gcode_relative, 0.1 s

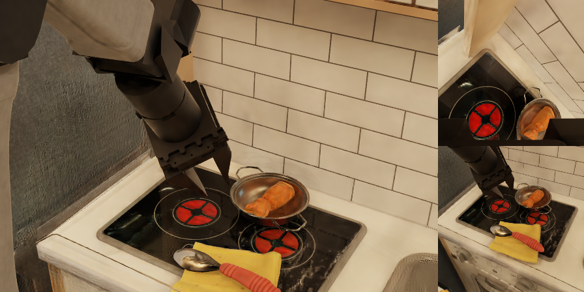R 404 56 55, 57 2 -82, 61 -68 41, 29. Camera -131 -283 499, 72 45 -52, 53 -85 0

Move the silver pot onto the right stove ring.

G91 G1 X-0.2 Y0.8 Z-0.1 A-0.2 B-0.2 C0.2 S29.3
